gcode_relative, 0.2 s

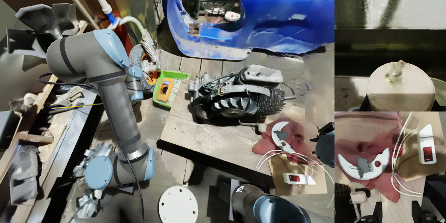R 257 -473 254, 1 1 -100, -100 -2 -1, 42. L 496 575 36, -6 79 -62, 100 8 0, 69. Camera 76 -5 850, 35 18 -92, 21 -97 -11

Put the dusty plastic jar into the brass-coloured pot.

T1 G91 G1 X0.0 Y0.0 Z0.0 A0.0 B0.0 C0.0 S41.6
T2 G91 G1 X11.8 Y4.7 Z-18.9 A-2.4 B0.2 C-4.0 S29.8
